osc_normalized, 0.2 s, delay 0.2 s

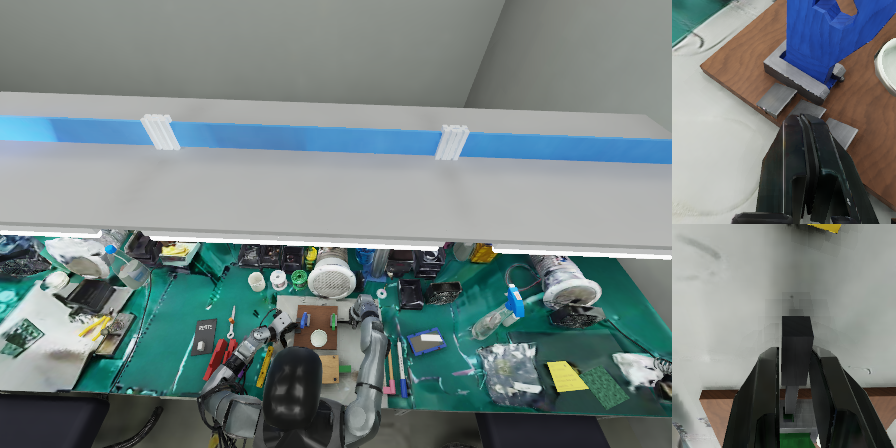R 350 -127 29, -2 16 -99, -100 -4 2, 14. L 319 96 25, 52 -64 -56, -78 -62 0, 0. Camera -48 -66 1090, 64 3 -76, 7 -100 2

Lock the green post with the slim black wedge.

[0.000, 0.002, 0.004, 0.003, -0.006, -0.003, 1.00, 0.000, 0.000, 0.000, 0.000, 0.000, 0.000, 1.00]
